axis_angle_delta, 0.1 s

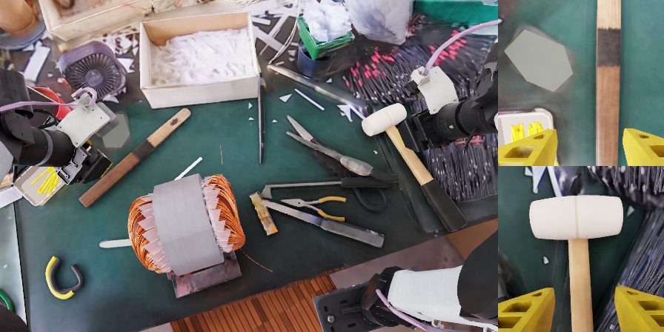R 276 -397 92, 32 6 -94, 19 -98 0, 42. L 393 195 88, 21 -28 -94, -85 -52 -4, 45. Camera 95 -18 699, 31 -9 -95, -27 -96 0

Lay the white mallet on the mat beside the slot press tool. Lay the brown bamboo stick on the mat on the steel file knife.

right position: -0.1 0.4 -0.1; rotation: 0.79 0.08 0.61 1.0; gripper: 4.2
left position: -0.6 -0.5 -0.6; rotation: -0.53 0.82 -0.21 2.5; gripper: 4.4
